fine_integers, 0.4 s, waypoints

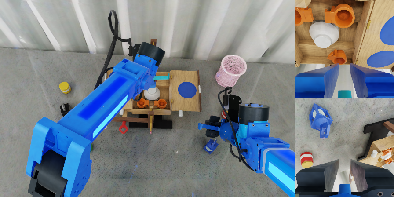R 386 -193 110, 53 30 -79, 3 93 37, 23. L 535 26 124, 51 3 -86, -4 100 0, 19. Camera 145 4 802, 42 0 -91, 1 -100 1
38591,-19293,11026,1833,25470,4766,2349,53506,2582,12403,-520,26024,212,1946

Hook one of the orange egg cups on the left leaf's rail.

38572,-19294,11007,1833,25471,4765,2441,54424,2549,11709,-551,26190,1120,1868
